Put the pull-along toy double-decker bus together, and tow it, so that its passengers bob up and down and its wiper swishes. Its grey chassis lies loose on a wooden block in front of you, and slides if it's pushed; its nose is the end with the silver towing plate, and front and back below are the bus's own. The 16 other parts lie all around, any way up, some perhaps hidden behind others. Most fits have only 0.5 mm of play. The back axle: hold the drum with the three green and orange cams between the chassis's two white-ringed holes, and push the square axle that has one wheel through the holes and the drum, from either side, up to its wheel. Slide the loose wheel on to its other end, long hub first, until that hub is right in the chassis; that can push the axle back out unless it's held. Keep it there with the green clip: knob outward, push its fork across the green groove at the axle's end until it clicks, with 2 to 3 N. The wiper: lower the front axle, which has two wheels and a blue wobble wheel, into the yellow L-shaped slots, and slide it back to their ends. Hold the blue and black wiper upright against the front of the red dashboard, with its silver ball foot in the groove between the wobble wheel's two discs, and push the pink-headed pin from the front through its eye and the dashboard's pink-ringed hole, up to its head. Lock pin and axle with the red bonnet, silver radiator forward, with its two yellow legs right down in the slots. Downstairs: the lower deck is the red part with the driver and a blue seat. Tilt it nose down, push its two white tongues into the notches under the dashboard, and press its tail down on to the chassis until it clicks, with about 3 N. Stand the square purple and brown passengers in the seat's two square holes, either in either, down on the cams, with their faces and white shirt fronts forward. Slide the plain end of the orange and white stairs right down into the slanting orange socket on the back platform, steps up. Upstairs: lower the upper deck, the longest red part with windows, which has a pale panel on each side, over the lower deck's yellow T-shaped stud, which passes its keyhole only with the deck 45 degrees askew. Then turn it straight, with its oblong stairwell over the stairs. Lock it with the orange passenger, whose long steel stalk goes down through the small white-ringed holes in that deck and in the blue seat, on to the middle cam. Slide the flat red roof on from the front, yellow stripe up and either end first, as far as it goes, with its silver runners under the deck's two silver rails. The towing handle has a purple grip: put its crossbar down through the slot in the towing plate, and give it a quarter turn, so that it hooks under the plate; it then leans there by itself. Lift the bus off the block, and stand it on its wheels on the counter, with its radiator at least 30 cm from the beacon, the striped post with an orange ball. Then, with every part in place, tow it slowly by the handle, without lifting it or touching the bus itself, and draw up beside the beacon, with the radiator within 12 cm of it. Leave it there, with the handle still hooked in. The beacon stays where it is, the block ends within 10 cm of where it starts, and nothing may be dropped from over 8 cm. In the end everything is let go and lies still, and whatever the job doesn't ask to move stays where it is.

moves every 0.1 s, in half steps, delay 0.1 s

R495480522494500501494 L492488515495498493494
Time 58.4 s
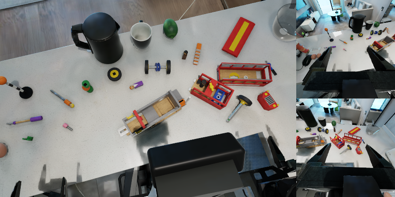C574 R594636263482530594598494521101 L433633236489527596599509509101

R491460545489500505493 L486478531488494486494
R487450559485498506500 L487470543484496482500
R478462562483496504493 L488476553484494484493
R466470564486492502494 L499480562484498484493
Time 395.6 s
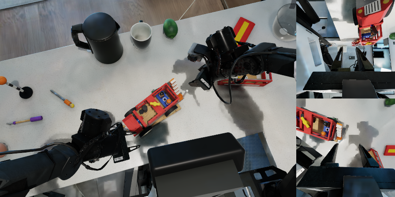C574 R543659314465592517555506583063 L492660262566573517476499597035

R568498536492472503519
R551500528496484502511
R551508528500486504512
R553512525501478510511
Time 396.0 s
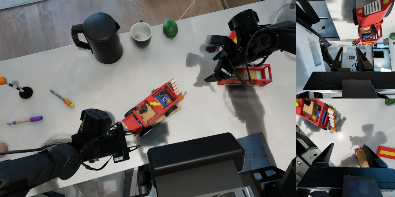C574 R555658320461592506539510592088 L492660262566573517476499597035

R565518526499484508506
R564530522501488508500
R560536519505488513500
R560540517505488513500
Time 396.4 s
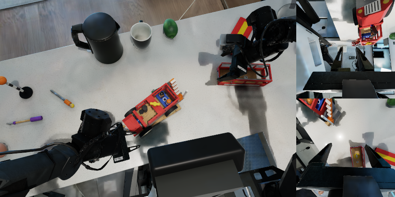C574 R567662324453588501523511597096 L492660262566573517476499597035

R563546516506490515500
R561548515508492517500
R561548513506494515500
R559548513506494515500
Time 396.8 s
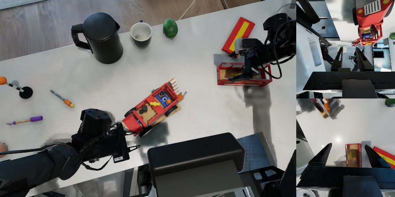C574 R578669326445583501515508599096 L492660262566573517476499597035

R557546515508492515500
R555542515508494515500
R535528510505498509500
R527524509503498506500
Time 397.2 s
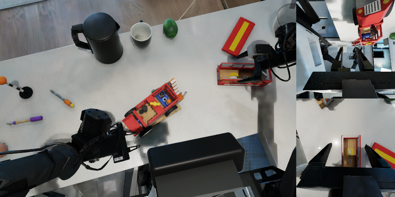C574 R588678328436577502509504599096 L492660262566573517476499597035

R523520509505494509500
R527518511505496509500
R523522507501498506500
R515518506502498504500
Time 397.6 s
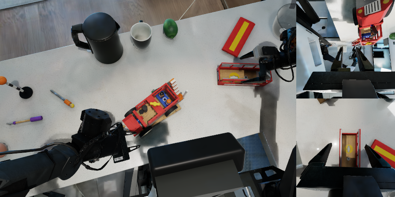C574 R593681329433574502506502600096 L492660262566573517476499597035

R511512507503496504500
R511510507503496504500
R511512507
R509512505503498504500
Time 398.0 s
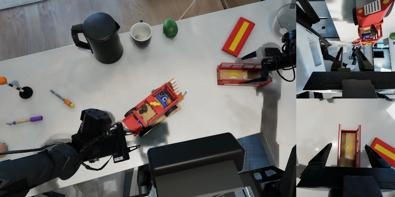C574 R596683330431572502504501600096 L492660262566573517476499597035

R507510505
R506506503
R502502504
R498500504
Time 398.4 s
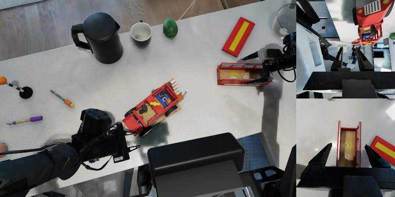C574 R598685330429571502503500600096 L492660262566573517476499597035

R498500504
R498500504
R498500504
hold
hold
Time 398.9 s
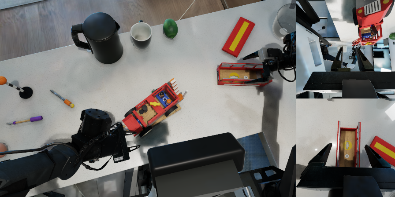C574 R598685330429571503503500600096 L492660262566573517476499597035

hold
R482516500
R468530500
R462532495498498502500
R468526498
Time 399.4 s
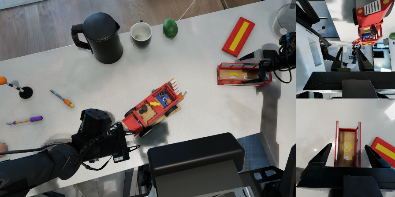C574 R595688331429571503504499600096 L492660262566573517476499597035

R478522499
R480518498
R482514498
R486514498
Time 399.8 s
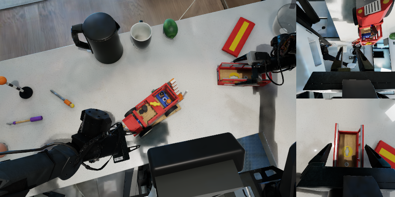C574 R590692331429570503503499600096 L492660262566573517476499597035

R490510499
R490510497
R488512499
R486512498
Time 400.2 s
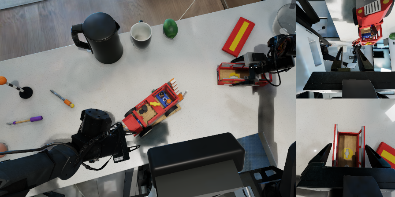C574 R589693331429570503503499600096 L492660262566573517476499597035

R490508499498498500460
R496504498498500498460
R498502498498500498460
R500502500500500498460
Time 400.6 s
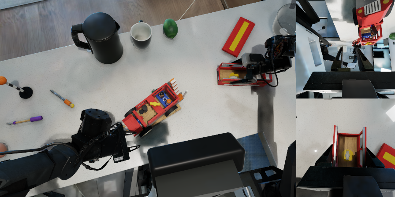C574 R587694331428570502503500600076 L492660262566573517476499597035

R500502500500500498460
R500502500500500498460
hold
hold
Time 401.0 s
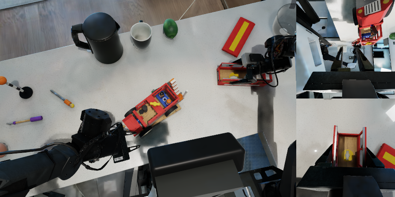C574 R587694331429570502503500600076 L492660262566573517476499597035

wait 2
R492458501
R486416500502498498490
R448398494502498498490
R418400492504496497490
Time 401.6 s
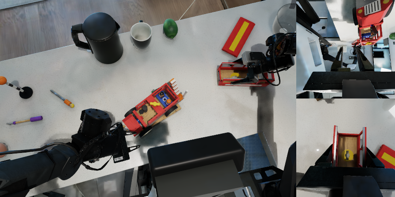C574 R586688330431572501504502600076 L492660262566573517476499597035

R396412479502492496490
R394418477502494498490
R398416480502494498490
R400414480504494497490
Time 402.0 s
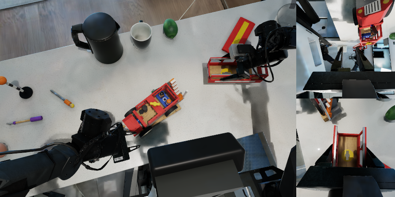C574 R565671326435576499502503600076 L492660262566573517476499597035

R398416480502494496490
R396414477502494498490
R408430477504494500490
R420446474504496502490
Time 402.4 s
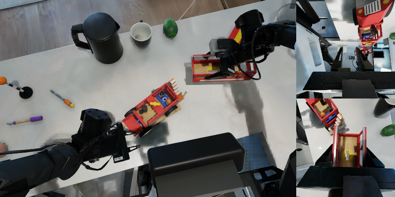C574 R549660323438578498501503600076 L492660262566573517476499597035

R428456475
R450468484503496504490
R450474478503498506490
R445480469501502506490
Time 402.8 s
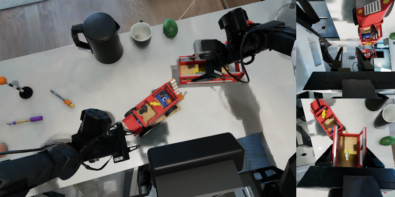C574 R537654319438579499500502600076 L492660262566573517476499597035

R433478456501500506490
R452482466
R454486466501500508490
R448492464501504508490
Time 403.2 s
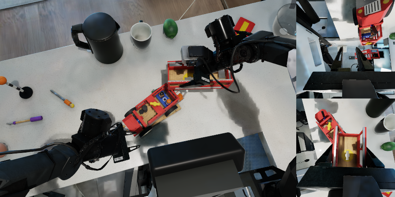C574 R527653313437577500503502600076 L492660262566573517476499597035

R436494450501502508490
R454492462501498508490
R456492464503498508490
R448494464501504508490
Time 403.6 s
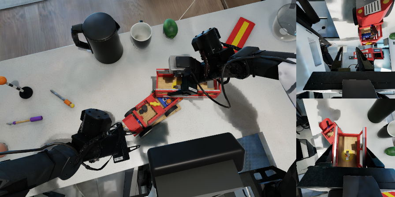C574 R518654306434575503506501600076 L492660262566573517476499597035

R437490454501502510490
R454492462501498508490
R463496469501498506490
R467498474502502504490
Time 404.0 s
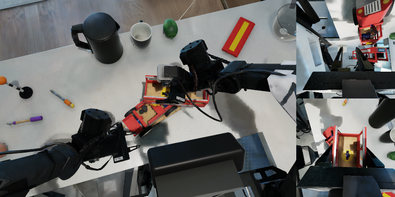C574 R508653300431573506509500600076 L492660262566573517476499597035

R467500472
R473500477500498504490
R478500483
R482500486498500504490
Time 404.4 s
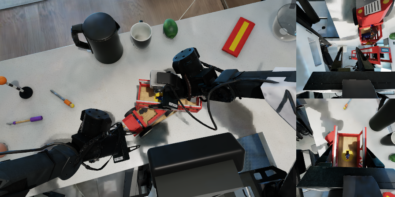C574 R503653296430571508510499599076 L492660262566573517476499597035

R484498486
R485498488
R485498488
R485498488500500504490
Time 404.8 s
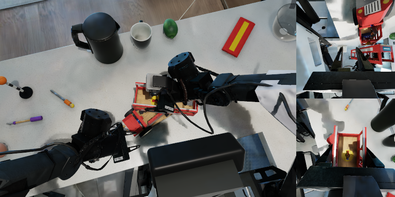C574 R500654294430571508511500599076 L492660262566573517476499597035

R489496491
R495496493
R498496498
R498496498
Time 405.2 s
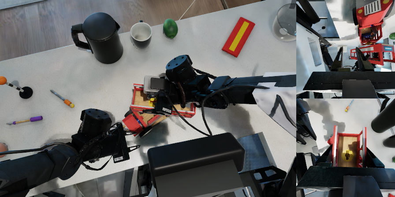C574 R499654293429570508511500599076 L492660262566573517476499597035

R498496498
hold
R500510500
R502520502
R505526505502500500490
R505524505
R505512505
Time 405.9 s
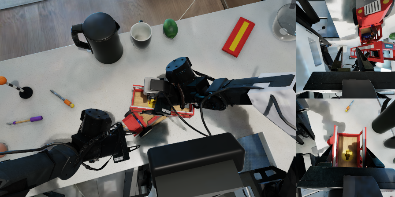C574 R499657293428569508511500599076 L492660262566573517476499597035

R504504502
R503504504
R503506504
R503506504
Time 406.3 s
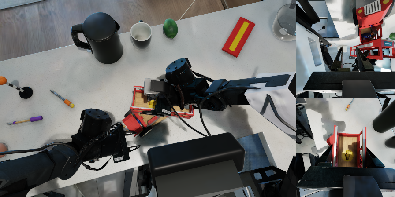C574 R499658293428569508511500599076 L492660262566573517476499597035

R502506502
R502510502
R502514502
R504516502
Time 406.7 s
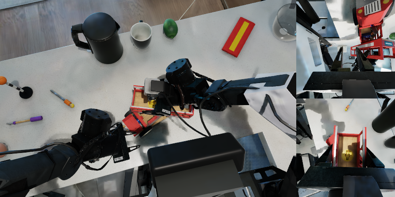C574 R499658293428569509511499599076 L492660262566573517476499597035

R504522502
R504522502
R504522500
R504522500
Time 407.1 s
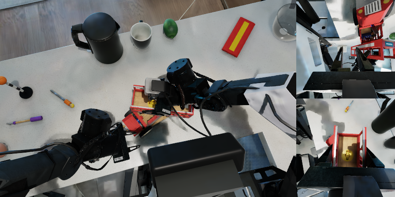C574 R498658293427568509511499599076 L492660262566573517476499597035

R504522500
R504522500
R504522500
R504522500
R504522500
R504520500
R504520500
R504522500
R504520500
R504520500
R504514502
R502506502498498498490
R503500504
R505494505500500498490
R507494507
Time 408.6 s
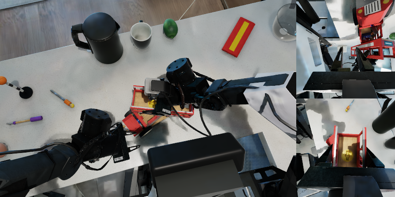C574 R499659293427568508510500599076 L492660262566573517476499597035

R505492507
R503498508
R499500508
R495498505
R492496503
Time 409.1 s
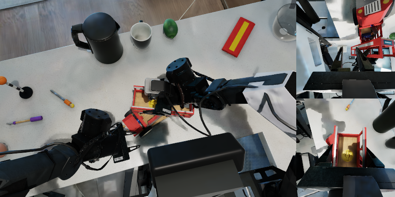C574 R499660293428569507510500600076 L492660262566573517476499597035

R492492499
R492490497500500502490
R493486495
R493484495
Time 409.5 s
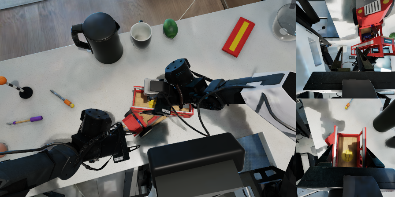C574 R499660293429570508511500599076 L492660262566573517476499597035

R497484494
R499486492
R503490494502500504490
R506488497
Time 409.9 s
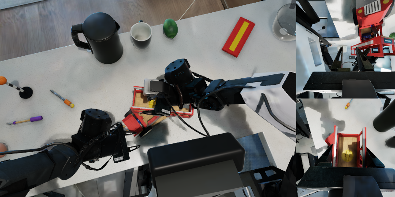C574 R499660293429570508511500599076 L492660262566573517476499597035

R506488501
R505488505
R501492506
R501500506
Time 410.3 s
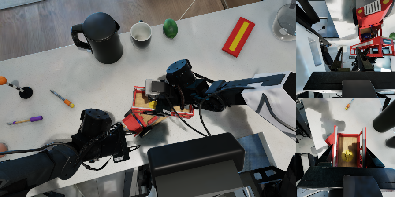C574 R499660293428569508511500599076 L492660262566573517476499597035

R498504502
R496506500500500500490
R497506496
hold
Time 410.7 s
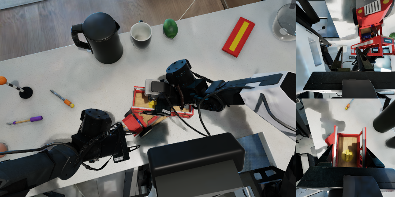C574 R499661293428569508510500599076 L492660262566573517476499597035

hold
hold
hold
R500500500500490500490
R500500500500482500490
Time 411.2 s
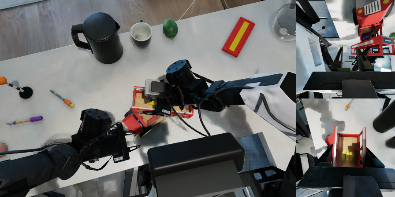C574 R499661293428569507510499600076 L492660262566573517476499597035

R502500498500478500490
R502500498500478500490
R502500496498478498490
R500500496498476498490
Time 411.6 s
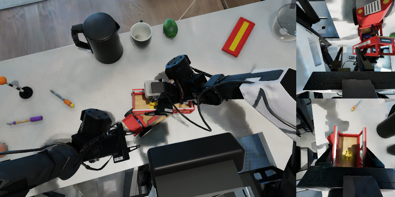C574 R499661292427568496494499600076 L492660262566573517476499597035

R502500496500476500490
R502500496498476500490
R502500496498476500490
R502500498498476500490
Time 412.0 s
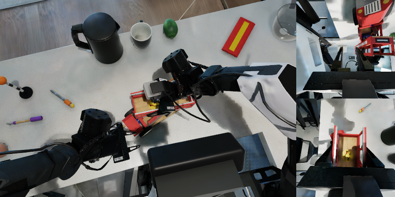C574 R499661291429569484476499597076 L492660262566573517476499597035

R502500496500476500490
R502500496500476500490
R504500497498476498490
R504500497498476498490
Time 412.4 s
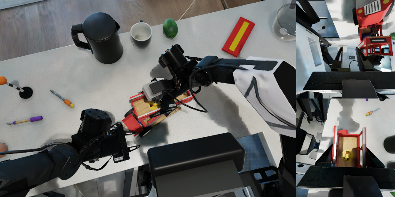C574 R499661290433569471460499591076 L492660262566573517476499597035

R504500497498476500490
R504498497498476500490
R504500497498476500490
R504500498500476500490
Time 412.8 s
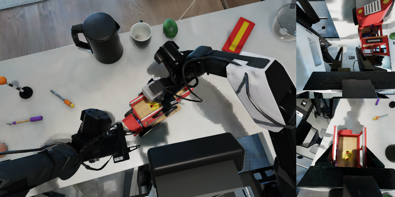C574 R500661289439569460444499583076 L492660262566573517476499597035

R502500500498488500490
hold
hold
hold
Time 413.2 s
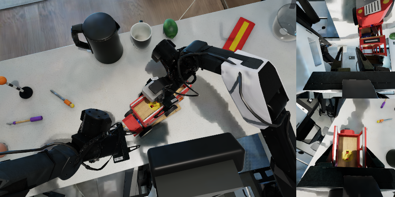C574 R500661288443569455437500578076 L492660262566573517476499597035

R502498502500500500514 L496506514511508505500
R500500500500498500512 L491510525525516513500
R500500500500498500510 L486514529528520517500
L487514527526522515500
